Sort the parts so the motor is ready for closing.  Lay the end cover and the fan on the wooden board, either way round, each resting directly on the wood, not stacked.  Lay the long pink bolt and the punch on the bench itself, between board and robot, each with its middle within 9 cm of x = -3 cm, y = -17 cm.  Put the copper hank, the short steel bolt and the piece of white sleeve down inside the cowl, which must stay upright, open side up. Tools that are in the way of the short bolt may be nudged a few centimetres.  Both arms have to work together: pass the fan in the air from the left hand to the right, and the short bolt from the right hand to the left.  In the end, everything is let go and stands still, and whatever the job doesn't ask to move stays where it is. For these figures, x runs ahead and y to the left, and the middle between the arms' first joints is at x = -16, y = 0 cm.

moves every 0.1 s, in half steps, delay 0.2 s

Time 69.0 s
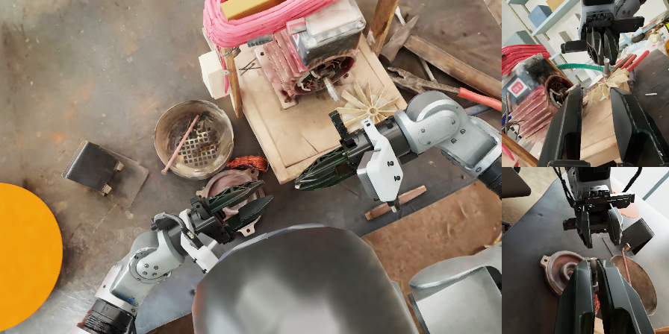C579 R515627267413527459451451572004e589611254 L508630266586481548549559436020e448630206

R490490499506496506497 L501498496
R491490501506498506497
R491490501506498506497 L501500496499502497500
R493492502505498504497
R492490500505496506497
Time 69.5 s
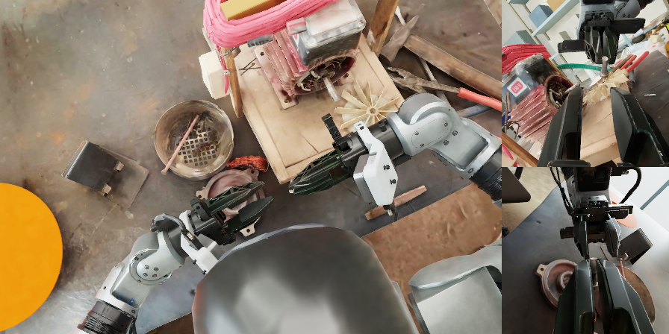C579 R514627265413524457451449570004e587613255 L508630266586481548549559436020e448630206

R490490499506496506497
R490490499506496506497
R490492499506496506497 L501500498
R490490499506496506497
R490490499506496506497 L501500498499500497500
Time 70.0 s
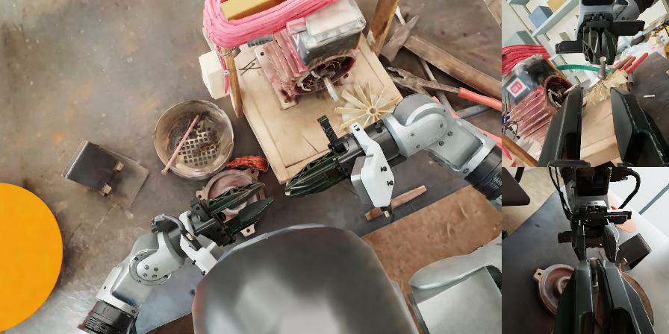C579 R512626264413522455451447569004e587614255 L508630266586480547549558435020e448630206

R492490500506496506497
R494492500505498506497
R495494503505498504497
R497494503
R498494506
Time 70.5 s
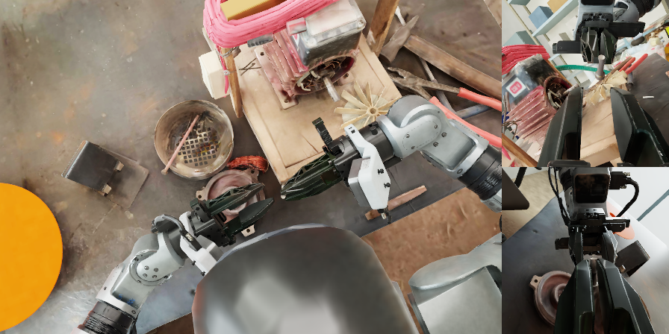C579 R511625263414520453451446568004e586615256 L508630265586480547550557435020e448630205

R498494506
R498494506
R498494506
R498494506
R498494506
R498494506
R498494506
R498496506
R499498504
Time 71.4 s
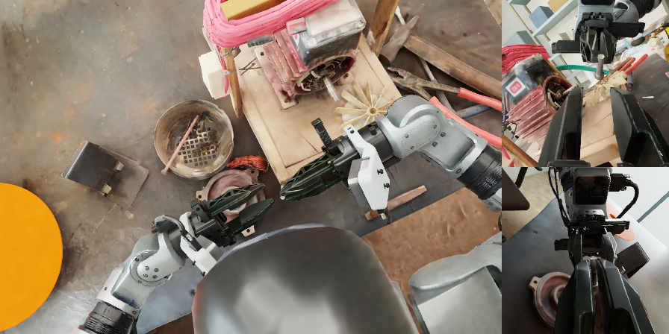C579 R511625263414519453451445567004e586615256 L508630265586480548550557435020e448630205

hold
hold
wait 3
L510498503
L518494508
L521496507
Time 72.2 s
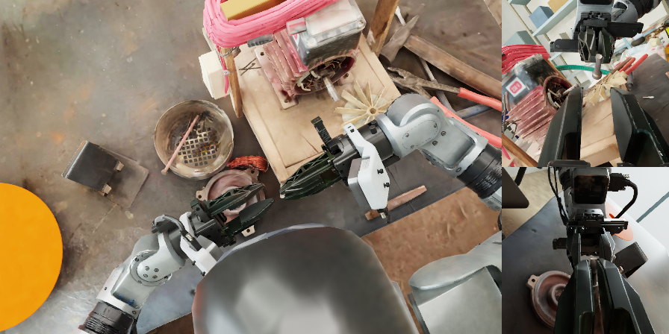C579 R511625264414520453451444566004e585615256 L508629266585479548551556435020e449631206

L521496507
L517498505
L517496505
L515498505
L515496505
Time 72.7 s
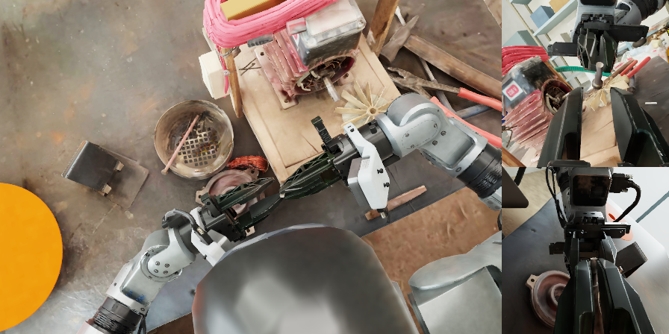C579 R511625264414520453451444566004e585615256 L512629267585479548551556434020e450632207

L515496505
L511496504
L508498500
L504500499
L504498499501502503480
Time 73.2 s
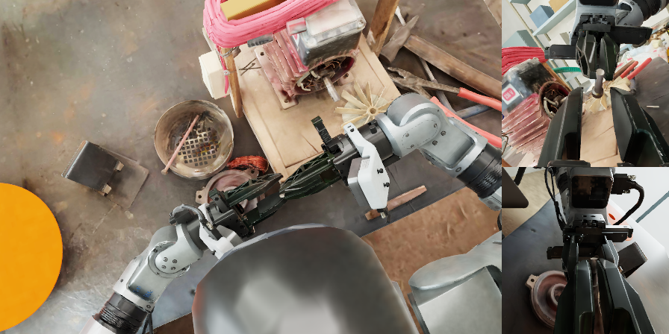C579 R511625264414520453451444566004e585615256 L514628269585479548551556434020e451633208

L503498499501502503480
L503500499501502503492
L503500497501502503493
L503500497501502503493
L503500497
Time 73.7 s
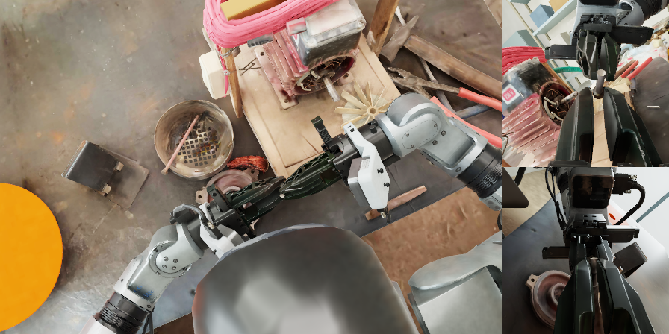C579 R511625264414520453451443566004e585615256 L514628269585479548551556434008e451633208

L503500497
L503500497
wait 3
R500500500500500500517
R500500500500500500517
R500500500500500500512
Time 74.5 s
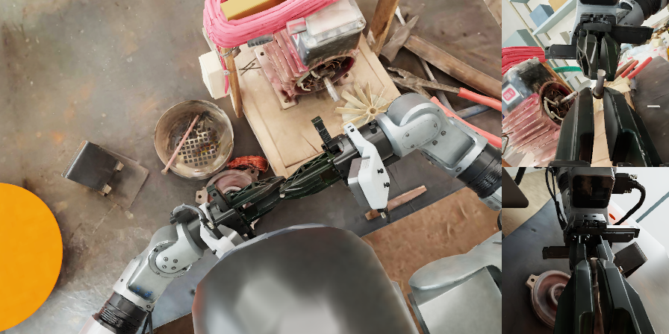C579 R511625264414520453451443566008e585615256 L514628269585480548550556434008e451633208

L499498504
L499498504
L499498504
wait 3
R507498504496508499500 L494502500495498503493
R512496508492518500500 L488504498490498505493
